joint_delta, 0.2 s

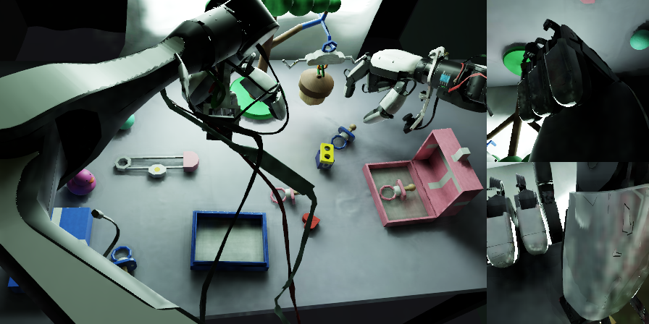R joints -35 -81 117 -59 37 23, 566 -166 55, -19 56 -81, -94 -35 -2, 57, tips 12 112 80, 12 29 86, 21 74 13, 40 72 5, 56 71 -7. L joints 4 -76 75 -153 -80 142, 455 88 146, 7 -76 -65, 47 60 -65, 86, tips 20 -125 81, 23 -14 84, 20 -73 15, 36 -72 4, 53 -71 -8. Camera -5 209 702, 54 -14 -83, -9 -99 11

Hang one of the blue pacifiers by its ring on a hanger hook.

R522486534394559535496t500500500i500500500 L497499504499497502505t500500500i500500500
